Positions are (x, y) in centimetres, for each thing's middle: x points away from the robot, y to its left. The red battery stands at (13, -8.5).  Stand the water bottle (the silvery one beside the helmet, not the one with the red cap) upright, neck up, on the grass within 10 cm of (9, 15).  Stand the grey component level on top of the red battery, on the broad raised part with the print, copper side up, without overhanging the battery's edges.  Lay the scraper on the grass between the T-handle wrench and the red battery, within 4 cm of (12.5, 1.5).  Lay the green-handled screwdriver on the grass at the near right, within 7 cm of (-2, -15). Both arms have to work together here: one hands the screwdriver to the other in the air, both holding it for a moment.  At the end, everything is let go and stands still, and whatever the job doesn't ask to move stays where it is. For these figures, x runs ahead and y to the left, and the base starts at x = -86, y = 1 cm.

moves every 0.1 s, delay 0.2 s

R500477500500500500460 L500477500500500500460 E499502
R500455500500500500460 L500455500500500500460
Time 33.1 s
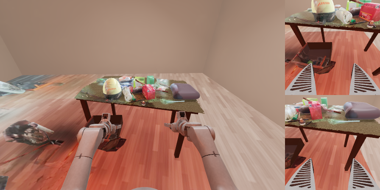C531 R561662405500566575600501499119e549606261 L439669407501564577600498500119e435606260 E500530

R500463502501500500466 L500464502501500500460
R500486502501500500492 L500486502501500500460
L501498500500500500464
L501499500500500500486
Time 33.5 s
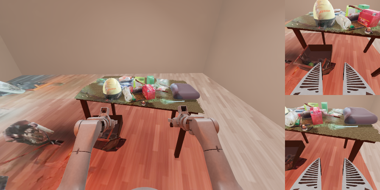C531 R561651405500566575600501499068e549605263 L439658407501564577600498500056e435606262 E500530

hold
hold
hold
R490497495501496499500e504503492
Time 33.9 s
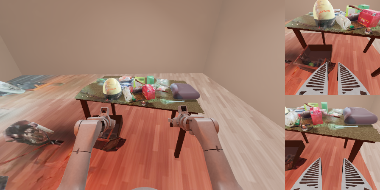C531 R561651405500566575600501499066e550606261 L439658407501564577600498500030e435606262 E500530

R460494478505486496500e515509468
R416495447507473494500e528513437
R376502405506463496500e538510416
R418506429503475499500e526503443
R414507410500475502500e527496444
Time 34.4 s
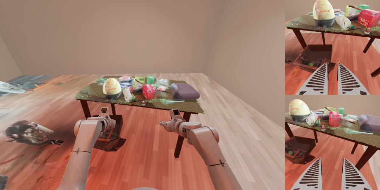C531 R536647393482560578597496525066e556608248 L439658407501564577600498500030e435606262 E500530

R397499387499470505500e530490439
R428501415498479505500e521492457
R468501451499490502500e513493475
R483499475499495501500e506497488
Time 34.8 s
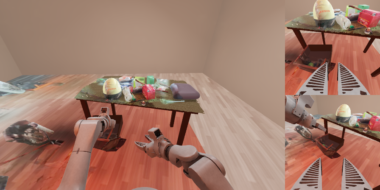C531 R499648358452558566580499559066e566608226 L439658407501564577600498500030e435606262 E500530

R491500487
R500501498
R500501498
R500501498
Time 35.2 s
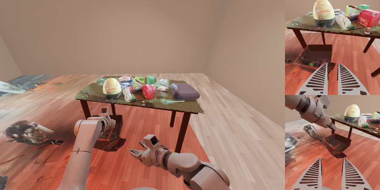C531 R493647349447557562576501565066e569606221 L439658407501564577600498500030e434606262 E500530

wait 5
Le484497502
Le470493503
L493500500e463490504
L491499501e463487505
L492499501e464485506
L491498502e465482507
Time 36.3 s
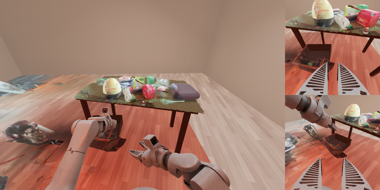C531 R493648349447558562576501565066e569606220 L441658406502564577600497500030e425603263 E500530

L491498502e466480509
L491498502e468478510
L490497503e470477511
L490497503e472475512
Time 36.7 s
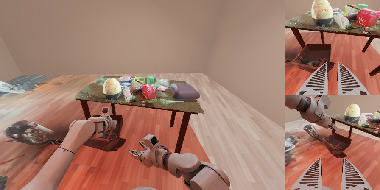C531 R493648349447558562576501565066e569606220 L442659406502564577600497500030e412596266 E500530

L490496504e474473513
L490496504e476471515
L490494505e478470516
L489493505e480469516
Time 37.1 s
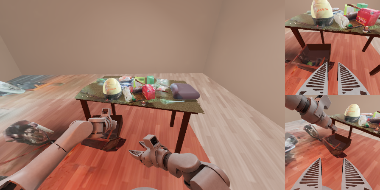C531 R493648349447558562576501565066e569606220 L442659406502565576600498499030e402587270 E500530

L489493506e483468517
L489492507e485468518
L489490508e488467519
L490488509e490466520
